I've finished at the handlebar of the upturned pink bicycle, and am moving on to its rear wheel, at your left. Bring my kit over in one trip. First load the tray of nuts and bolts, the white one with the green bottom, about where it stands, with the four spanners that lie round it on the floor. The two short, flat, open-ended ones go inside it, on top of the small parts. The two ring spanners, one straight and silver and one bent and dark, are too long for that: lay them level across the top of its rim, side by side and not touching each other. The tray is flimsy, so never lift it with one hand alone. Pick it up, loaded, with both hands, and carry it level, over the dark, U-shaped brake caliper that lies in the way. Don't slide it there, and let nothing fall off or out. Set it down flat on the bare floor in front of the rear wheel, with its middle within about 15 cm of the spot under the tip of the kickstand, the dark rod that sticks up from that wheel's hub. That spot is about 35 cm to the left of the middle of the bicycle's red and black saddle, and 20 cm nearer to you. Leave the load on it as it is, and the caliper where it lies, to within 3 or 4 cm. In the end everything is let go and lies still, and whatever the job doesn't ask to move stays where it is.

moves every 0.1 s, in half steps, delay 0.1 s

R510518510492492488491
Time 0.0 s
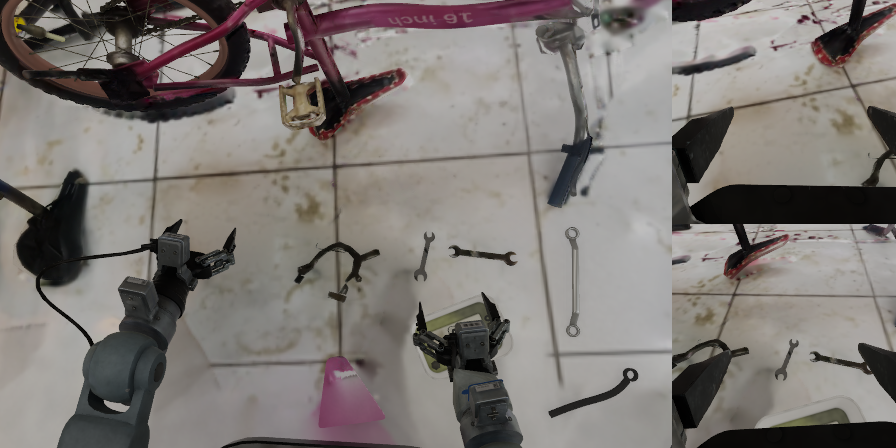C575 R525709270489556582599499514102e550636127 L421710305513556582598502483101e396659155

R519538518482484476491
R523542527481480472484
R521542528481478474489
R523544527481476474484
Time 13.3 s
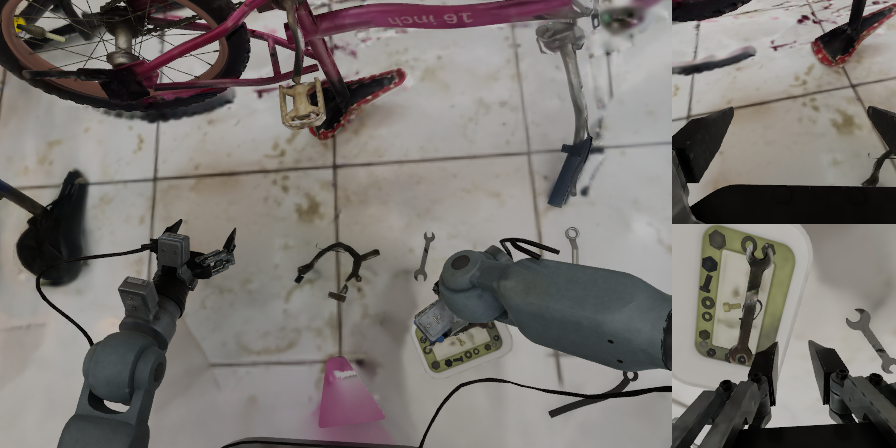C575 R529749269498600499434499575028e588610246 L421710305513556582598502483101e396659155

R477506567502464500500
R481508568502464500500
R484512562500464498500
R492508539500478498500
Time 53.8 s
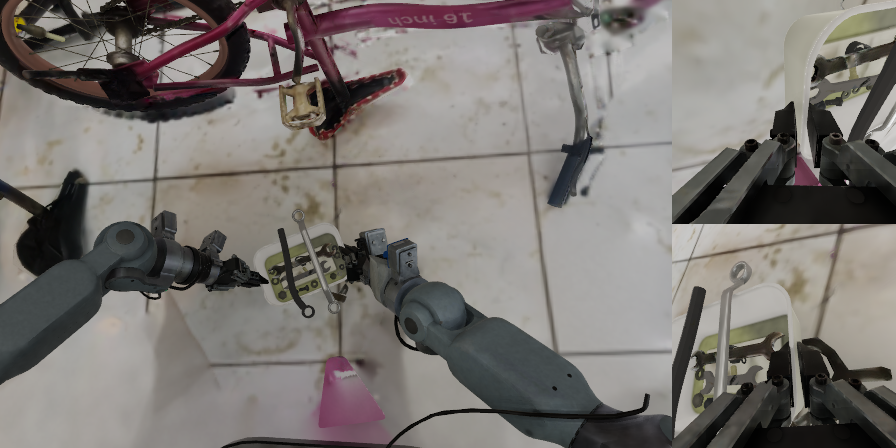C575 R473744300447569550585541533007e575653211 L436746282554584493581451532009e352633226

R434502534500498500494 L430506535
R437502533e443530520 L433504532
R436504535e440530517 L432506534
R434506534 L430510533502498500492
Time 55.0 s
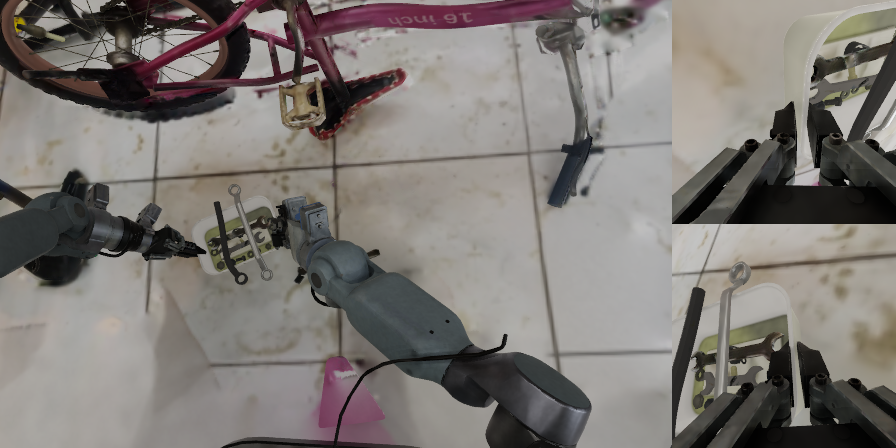C575 R437752317447569549585541534007e541663227 L400753299555583494580449533009e365612260

R477510512 L471514513
R482516511 L477520512
R482520511 L476524510
R482516509 L478520506
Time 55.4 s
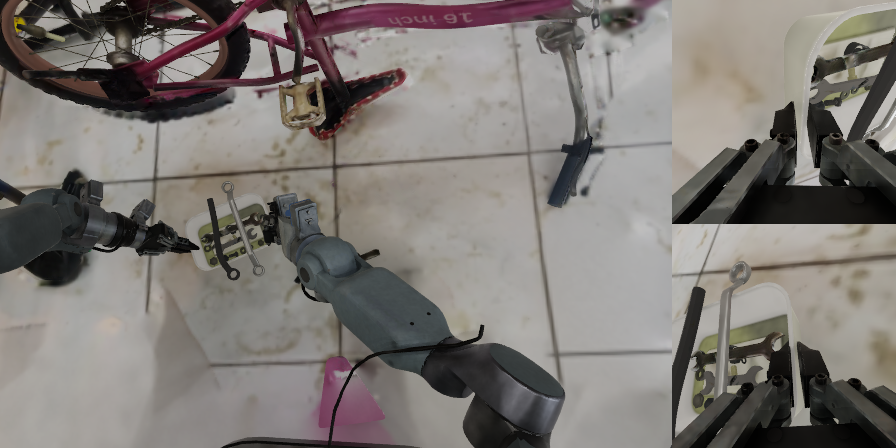C575 R433755319447569549585541534007e535663230 L397756301555583494580450532009e374616265

R486510508e486492520 L483514505
R493508507e494492519 L489514504
R495508505 L491514502
R496510501 L492516500
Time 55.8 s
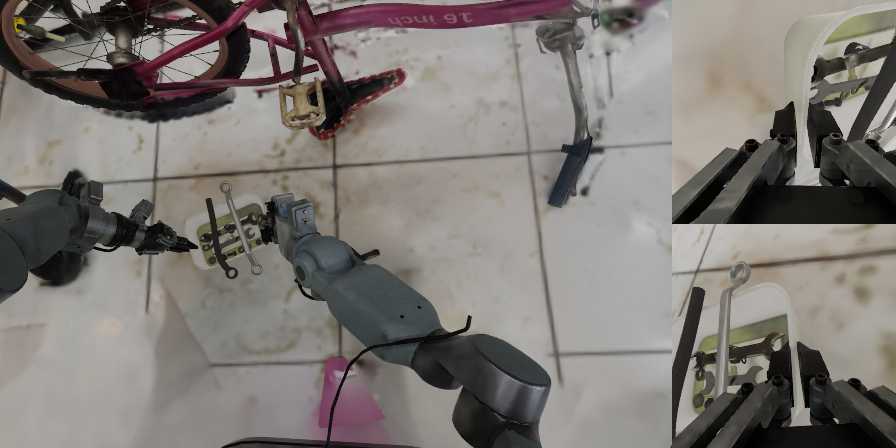C575 R432758320447569549585541534007e532662232 L395759301555584494580450532009e381621267

R496512501 L492516500
R497508504 L494512501
R497502504 L496506501
L496504501
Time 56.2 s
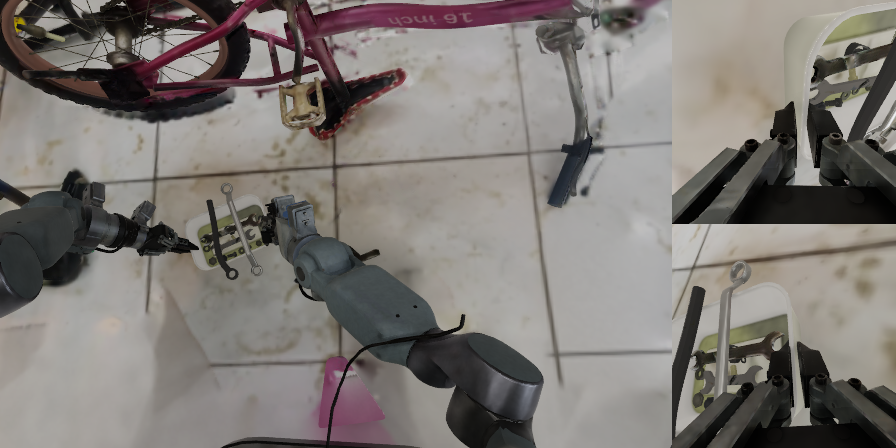C575 R431760319447569549585541534007e531662232 L395761301554584495581450532009e383623266

L496504501
L496504501
L496504501
L496504501
L496504501
L496504499
L496504499
R500498502502498500516 L496504499500500500514
R500498502500498500516 L496504499500500500514
R498500500500500500513 L496504497500500500511
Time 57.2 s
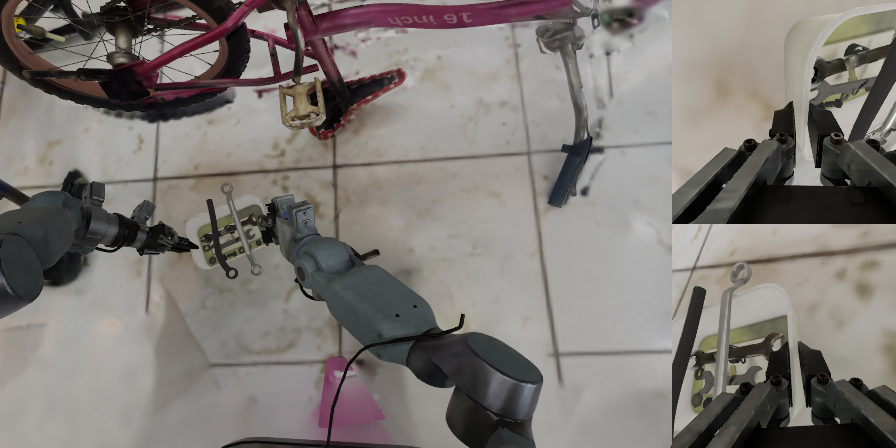C575 R432760320447569549585541534018e531662233 L394761302553584495581450531018e383624266

R493498497 L505500497
R493498497 L504500499
R496500497 L504500499
R496500497
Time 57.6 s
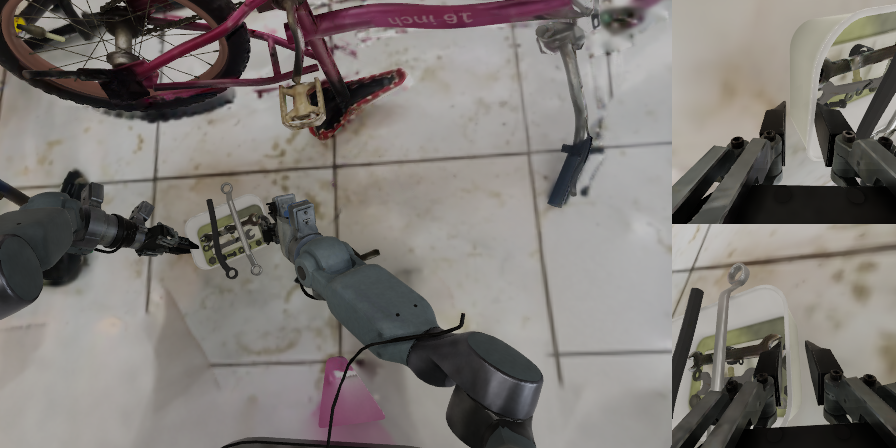C575 R432760320447569549585541534021e531662233 L394762302554584495581450531021e382623266

R500480500500498500512 L498480498500500500512
R504460501500500500512 L495460495500500500512
R512432500500500502511 L484430497500500500511
R513412494500500502505 L479414494498500500505e435396502
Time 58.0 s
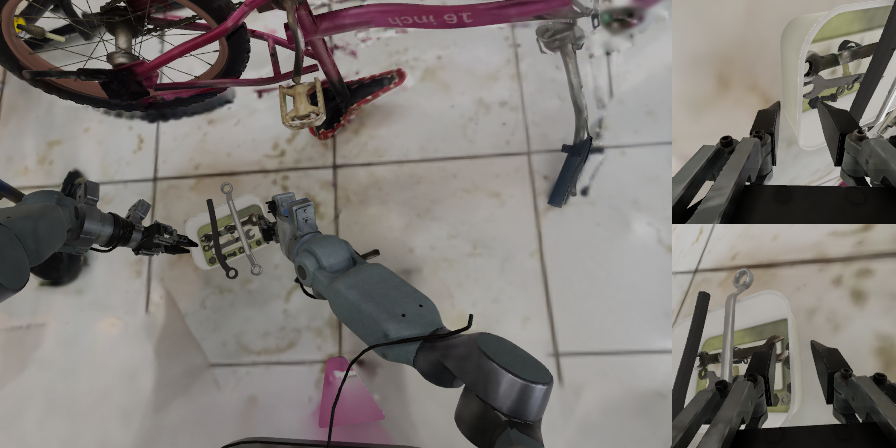C575 R434754320447570549585541534033e537662232 L393754301554584495581450531033e379614268

R521404486 L474406499e423394487
R519400475 L486400511503496496500
R510438481 L498440508
R495472493 L502478502
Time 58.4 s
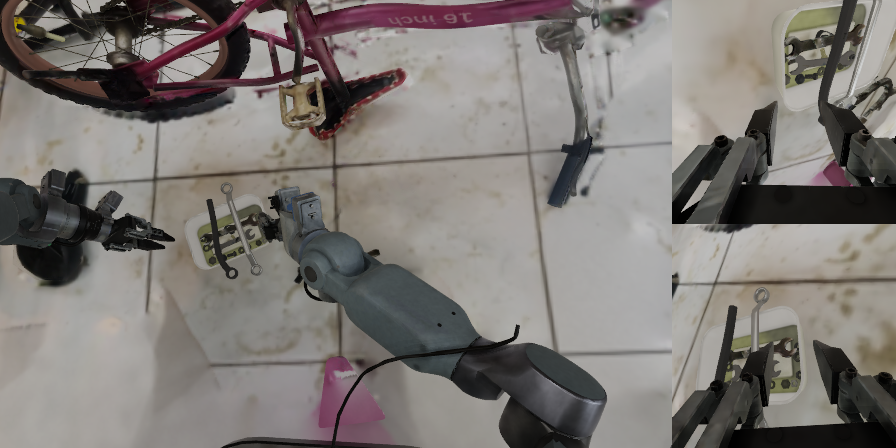C575 R439738317447569549585541534035e547661229 L388738302553584496581450531035e370598268

R496496497 L500502492
L499500496
hold
hold
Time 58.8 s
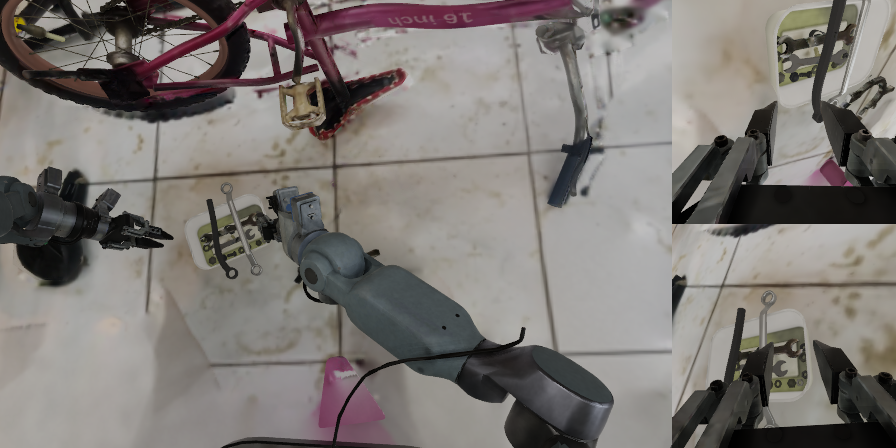C575 R438738317447569549585541534035e548661229 L388738301554584495581450531035e369596267

hold
hold
hold
hold
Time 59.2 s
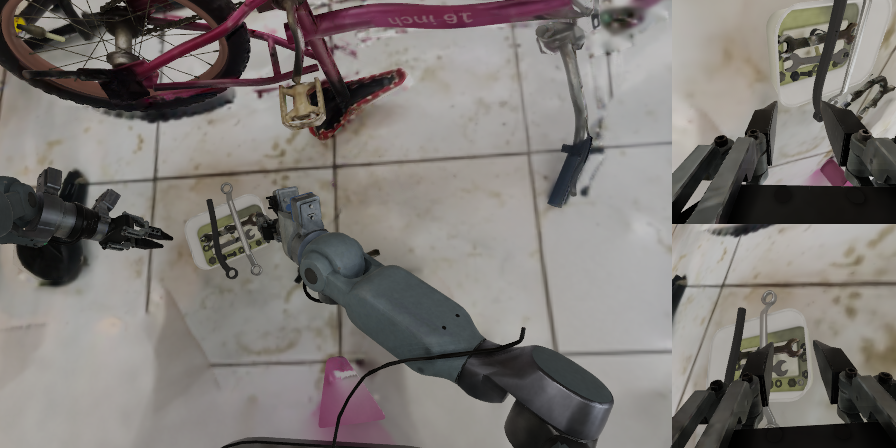C575 R438737316447569549585541534035e548661229 L388738301553584495581451531035e369596267

hold
hold
hold
hold
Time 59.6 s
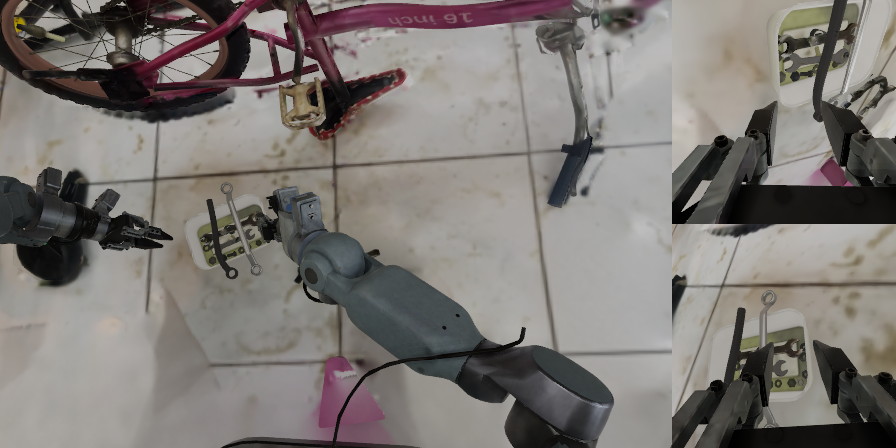C575 R438738317447569549585541534035e548661229 L388738301553584495581451531035e369596267

hold
hold
hold
hold
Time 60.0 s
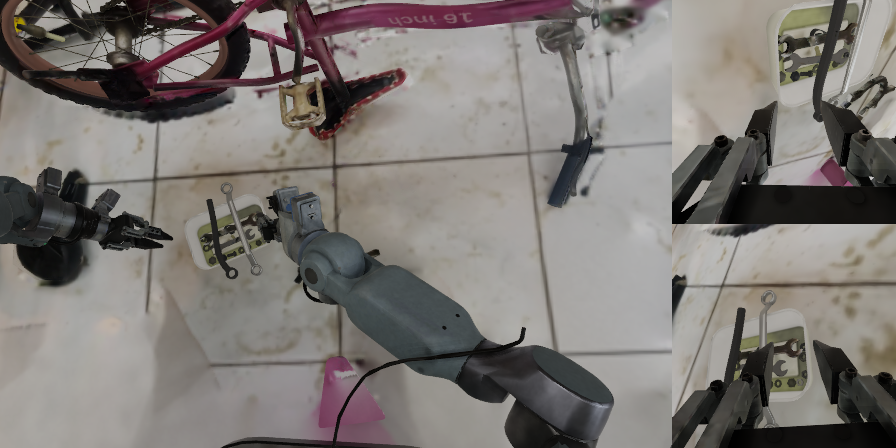C575 R438738317447569549585541534035e548661229 L388738301553584495581451531035e369596267

done
